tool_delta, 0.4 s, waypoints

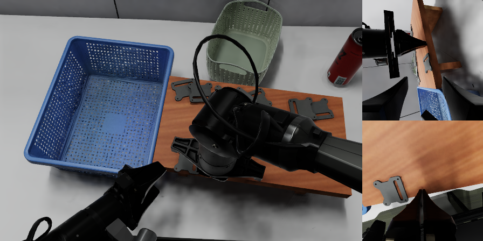R 59 558 209, 5 99 9, 94 -1 -35, 0. L -44 539 181, 67 31 67, -21 95 -24, 57. Camera 691, 0 88 48, 100 0 0

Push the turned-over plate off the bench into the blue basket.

R501497504501500499500 L500502498499500500501
